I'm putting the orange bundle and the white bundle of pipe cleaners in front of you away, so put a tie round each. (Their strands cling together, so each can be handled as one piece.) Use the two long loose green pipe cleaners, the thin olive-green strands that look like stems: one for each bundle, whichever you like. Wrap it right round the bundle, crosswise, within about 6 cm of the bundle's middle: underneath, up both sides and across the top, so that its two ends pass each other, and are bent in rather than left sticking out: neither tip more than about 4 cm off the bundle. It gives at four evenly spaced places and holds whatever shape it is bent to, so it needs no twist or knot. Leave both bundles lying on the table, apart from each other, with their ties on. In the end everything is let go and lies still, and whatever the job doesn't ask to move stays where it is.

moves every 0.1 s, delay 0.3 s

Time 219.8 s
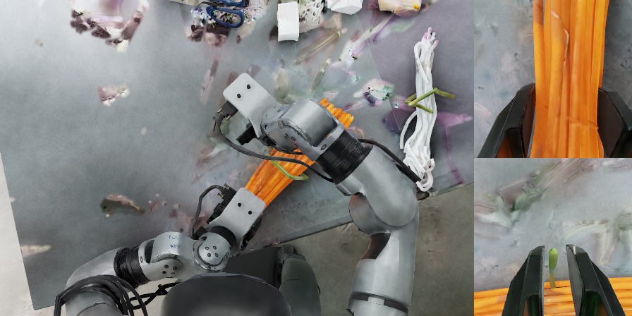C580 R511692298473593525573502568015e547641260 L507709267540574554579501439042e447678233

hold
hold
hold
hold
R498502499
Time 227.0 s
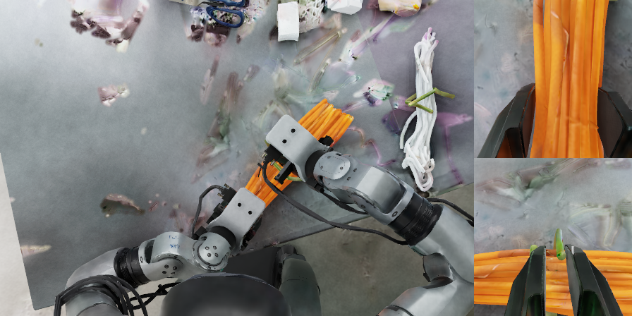C580 R520692287449577539564503577013e572646243 L507709267540574553579501439042e447678233

R500497503
R500497503
R500498502
hold
hold
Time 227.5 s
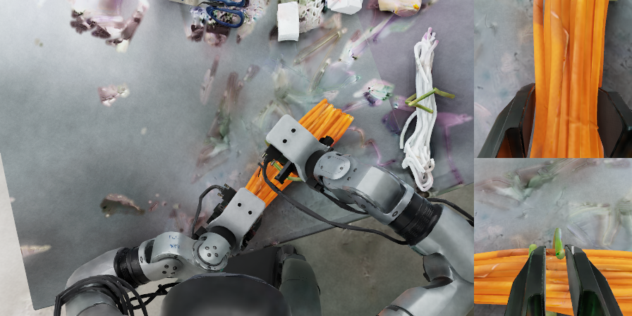C580 R520691287450577540564503577013e572646243 L507709267540574553579501439042e447678233

hold
R501500500500500500487
R500500500500500500487
hold
hold
hold
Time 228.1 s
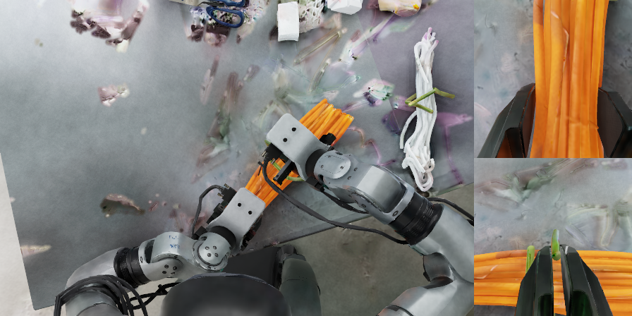C580 R521691288450577540565502576004e572646243 L507709267540574553579501439042e447678233

hold
R502501498504499506498
R505502497509498512499
R507502497513497515498
R506501498515496515498
R506501499515496515498
R506502499515496516498
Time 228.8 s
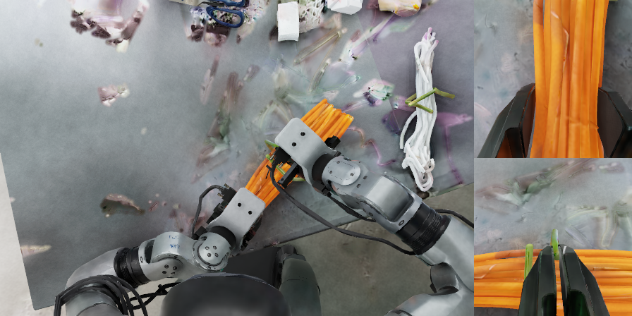C580 R522692287441567546565505576002e575649237 L507709267540574553579501439042e447678233

R506503499515497516498
R505503499516497516499
R505504499516497515498
R505504499515497516498
R503502498510498510498
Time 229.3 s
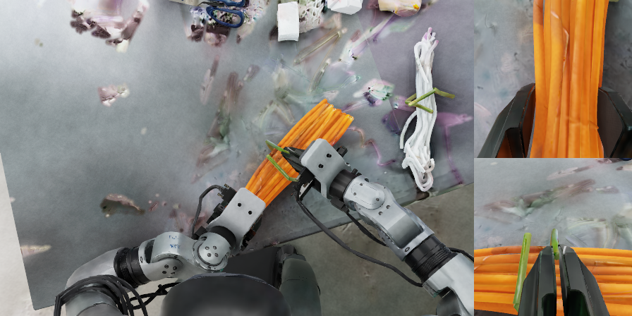C580 R524695286427543553561506579002e577654227 L507709267540574553579501439042e447678233

R502500498506498504498
R501499497502498500514
R500501497501499500509
R500501497500499500506
R499502496
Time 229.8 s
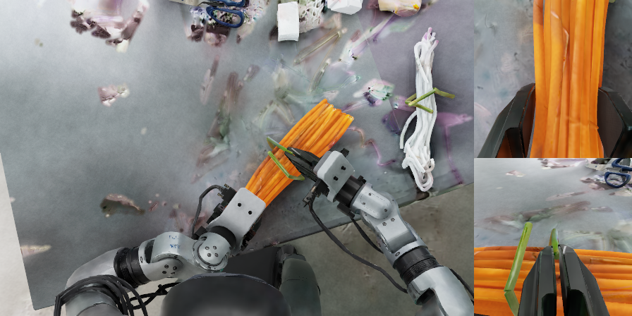C580 R526697286421522557559503581004e574662223 L507709267540574553579501439042e447678233

R499502496
R499502497
R500490497
R501479497
R506475494495502495500
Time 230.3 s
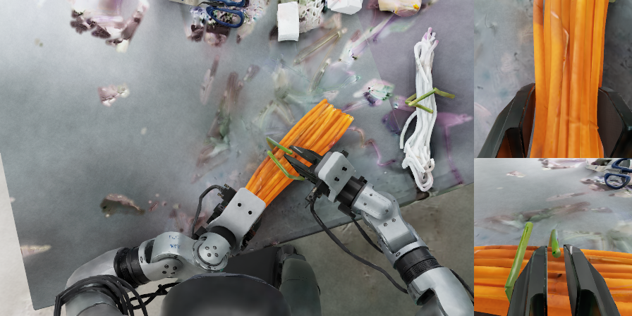C580 R526697286421522557559503581011e575660223 L507709267540574553579501439042e447678233

R510475492491505491500
R514482487488505488500
R515486485487505488500
R516491486488505489500
R515493488490504490500
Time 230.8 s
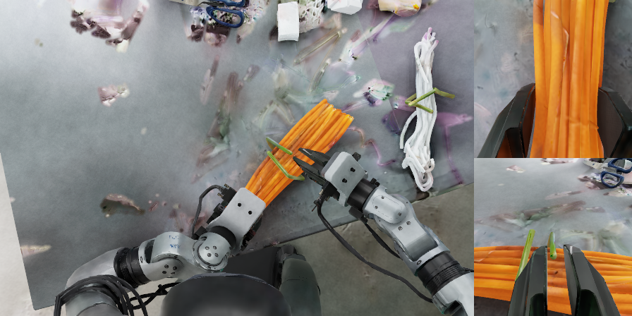C580 R530688282425536556560501580011e580649221 L507709267540574553579501439042e447678233

R511495490491504493500
R507496495495503496500
R507497496496503497500
R508498496496502497500
R509498496496503496500
